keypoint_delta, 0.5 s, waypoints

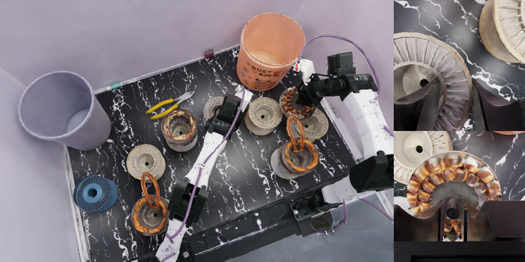R 382 859 406, -45 83 32, 61 2 80, 16. L 142 958 368, 37 73 57, 84 0 -54, 39. Camera 1045, 0 95 31, 100 0 0

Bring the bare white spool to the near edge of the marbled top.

R500500500510500513490500487 L500477497466501520532501478
